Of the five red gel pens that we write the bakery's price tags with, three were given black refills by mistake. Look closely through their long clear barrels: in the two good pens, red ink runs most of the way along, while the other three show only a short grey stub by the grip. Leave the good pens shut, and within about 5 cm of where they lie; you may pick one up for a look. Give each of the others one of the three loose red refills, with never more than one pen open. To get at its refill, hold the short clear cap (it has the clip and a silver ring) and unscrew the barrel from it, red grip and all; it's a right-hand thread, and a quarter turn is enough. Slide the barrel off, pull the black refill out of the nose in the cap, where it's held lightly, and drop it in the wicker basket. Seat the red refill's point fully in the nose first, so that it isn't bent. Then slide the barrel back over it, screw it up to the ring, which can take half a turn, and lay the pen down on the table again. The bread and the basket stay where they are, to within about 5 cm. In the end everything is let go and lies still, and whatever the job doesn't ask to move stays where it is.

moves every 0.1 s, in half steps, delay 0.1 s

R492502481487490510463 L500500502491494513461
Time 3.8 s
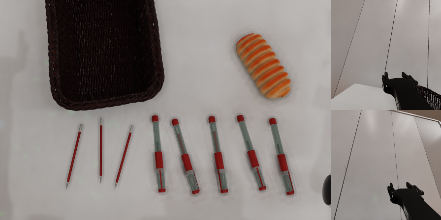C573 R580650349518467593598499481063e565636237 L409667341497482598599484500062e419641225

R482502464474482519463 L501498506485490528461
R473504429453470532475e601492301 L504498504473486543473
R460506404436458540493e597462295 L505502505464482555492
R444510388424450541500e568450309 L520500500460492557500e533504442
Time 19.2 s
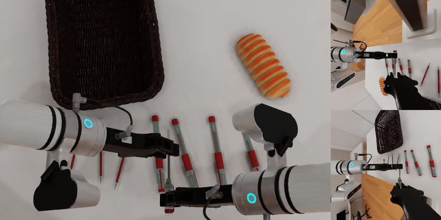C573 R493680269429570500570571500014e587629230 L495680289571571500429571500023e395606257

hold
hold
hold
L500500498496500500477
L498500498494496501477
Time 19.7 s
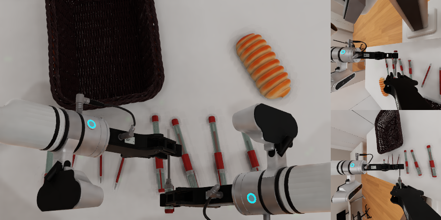C573 R493680269429570500570571500014e587629230 L495680288571571500429571499018e395607258

L500500498496496500488
hold
hold
hold
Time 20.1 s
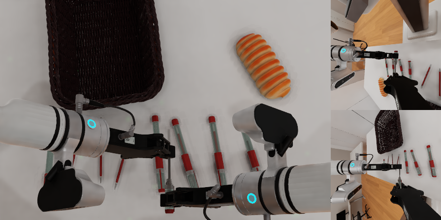C573 R493680269429570500570571500014e587629230 L495680288571571500429571497003e396607258

L499500522
L499500544
L499500563
L500502564
L493500573503500506498
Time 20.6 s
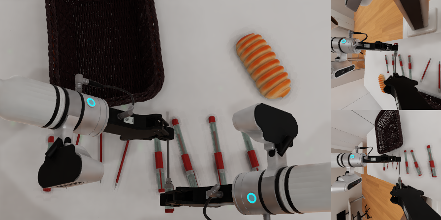C573 R493680269429570500570571500014e587629230 L495680297571571500429571497003e400607262

L486496584506498513498
L464488601516496530498
L442486607523494546498
L427490613528494553498
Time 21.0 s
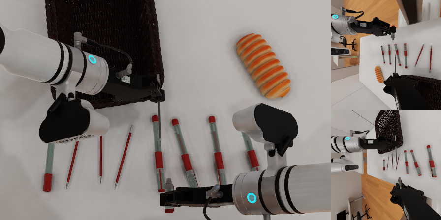C573 R493680269429570500570571500014e587629230 L489680315559581507419559499003e408601269

L425496616529496555498e561444539
L430508609528496553498e572468532
L439520596524496550498
L456524568517498538498
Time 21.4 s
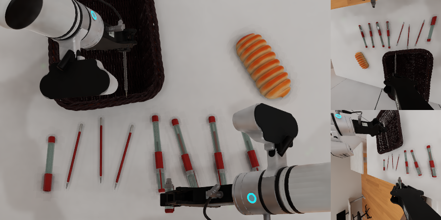C573 R493680269429570500570571500014e587629230 L473681338524594526403524502003e419590277

L472516550513498527498
L486510522506498513498
L499504506
hold
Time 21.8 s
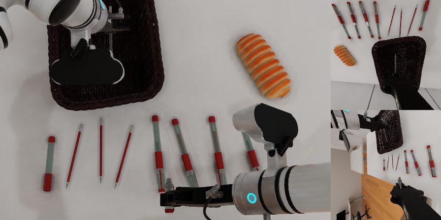C573 R493680269429570500570571500014e587629230 L468684346509594533400508502003e429590279

hold
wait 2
L500500498500500500514
L500498500500500500514
L501496474496504502511
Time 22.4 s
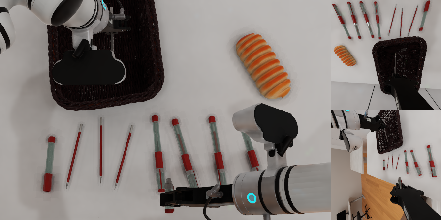C573 R493680269429570500570571500014e587629230 L468684346509594533400508502009e429590279

L504494447491508505500
L511494408483514506500
L512492384477516509500
L515494371475520509500
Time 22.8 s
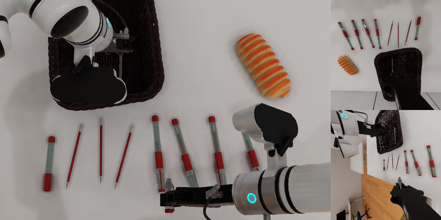C573 R493680269429570500570571500014e587629230 L470683332507597523400505508015e426588279

L517494373477520509500
L516520381477518509500
L515544389479516509500
L511578418485512508500
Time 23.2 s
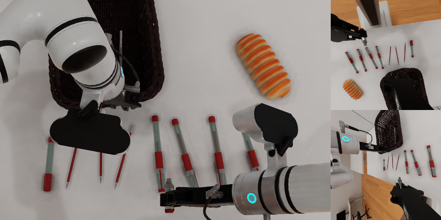C573 R493680269429570500570571500014e587629230 L473684310503600508402502519015e426585279

L507598443490510503500
L505586471494504501500
L504566483
L504534496
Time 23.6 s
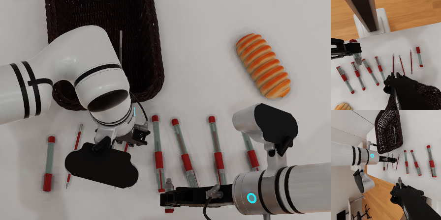C573 R493680269429570500570571500014e587629230 L474701298500600500403500525015e430595278

L499512494
hold
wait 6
L495514505
L487526508500496500500
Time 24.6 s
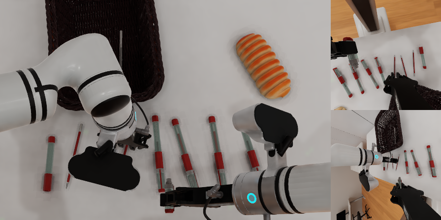C573 R493680269429570500570571500014e587629230 L474705298500600500403500525015e431598277

L490538503
L498542498
L502532496500500500494
L502518496500500500494
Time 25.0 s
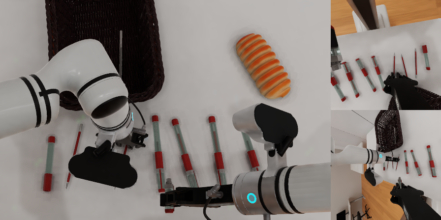C573 R493680269429570500570571500014e587629230 L473711299500600500403500523014e432602276

L502508498
L502506498
L500506498498500500491
L502506498500500500492
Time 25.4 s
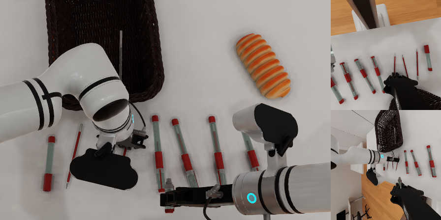C573 R493680269429570500570571500014e587629230 L472713299500600500403500523006e432603276

L504504496
L504502496
L504502496
L504502496
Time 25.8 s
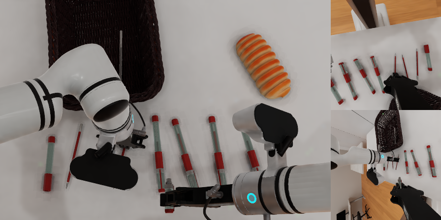C573 R493680269429570500570571500014e587629230 L472713299500600501403500523003e432603276

L502504496
L502504496
L502502496
L502502496
L502502496
L502502496
L502502496
L502502496
L502502496
L503476492
L502450486
L507410491499498492498
L513384494498496484498
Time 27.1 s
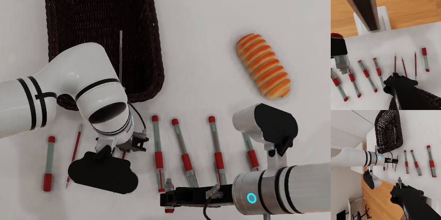C573 R493680269429570500570571500014e587629230 L474706296502600499402502522003e429600277

L529390511496490466498
L541406521494484450498
L544438531493478442498
L548462535491476439498
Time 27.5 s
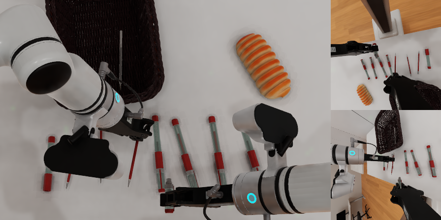C573 R493680269429570500570571500014e587629230 L482686298530595497406530515003e414593275

L548478529489476441498
L545482521490478447498
L534488496491484461498
L522494483493488475498
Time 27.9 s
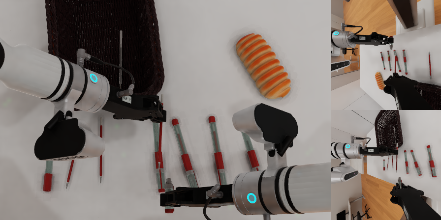C573 R493680269429570500570571500014e587629230 L492680303565576499424565501003e404604266

L510498485497496488498
L505498495
hold
hold
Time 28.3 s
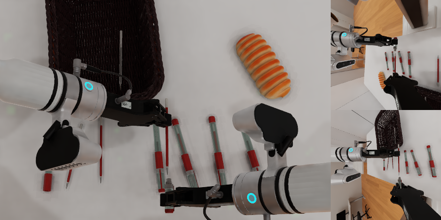C573 R493680269429570500570571500014e587629230 L494680301570571500429570497003e401608262

hold
L502500498
L502502500
L502502498
L501500494
L501500490
L497502490
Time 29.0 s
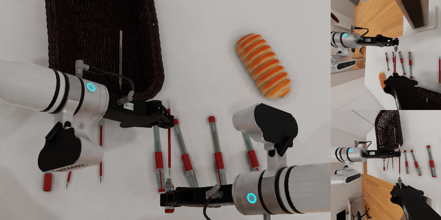C573 R493680269429570500570571500014e587629230 L495679300571570500430571497003e401608262

L495502489
L496502486
L497502490
L496502498
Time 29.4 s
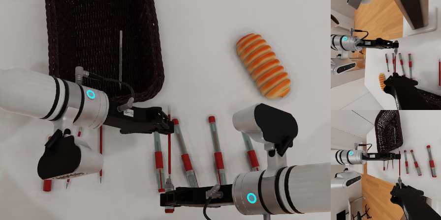C573 R493680269429570500570571500014e587629230 L495680298571571500429571497003e400608261

L496502500
hold
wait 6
L500500498
L500502496
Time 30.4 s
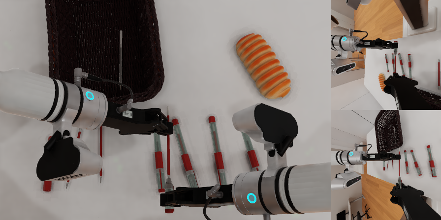C573 R493680269429570500570571500014e587629230 L494680298571571500429571497003e400608261

L499502492
L499500488
L500500480
L501500474
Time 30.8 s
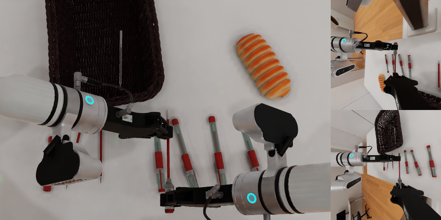C573 R493680269429570500570571500014e587629230 L494680296571571500429571497003e399608260

L500500468
L500500468
L499500472
L499500478
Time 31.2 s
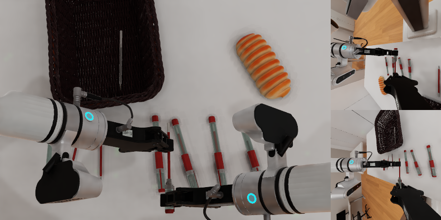C573 R493680269429570500570571500014e587629230 L494680290571571500429571497003e396608258

L498500486
L499500490
L499500494
L499502494
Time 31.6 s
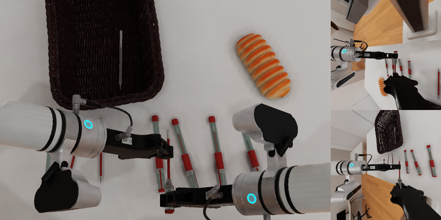C573 R493680269429570500570571500014e587629230 L494680288571571500429571497003e395607257

hold
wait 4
L500500498500500500521
L500500498500500500521
L480484500500500502516
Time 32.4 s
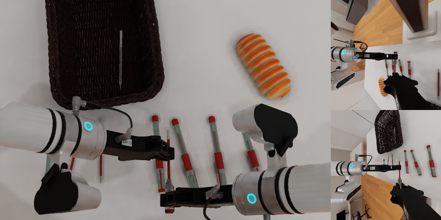C573 R493680269429570500570571500014e587629230 L494680287571571500429571497014e394607256

L462468504
L423472509502498520500
L390484509502500536500
L375496515505504546500
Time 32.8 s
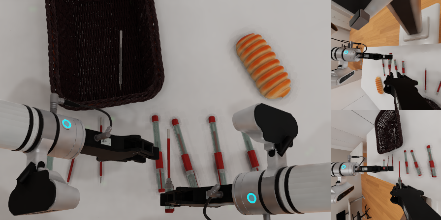C573 R493680269429570500570571500014e587629230 L483676287564577499423564496023e390599256

L371508513504504552500
L375518515504504554500
L377522516504504554500
L389542513504504550500
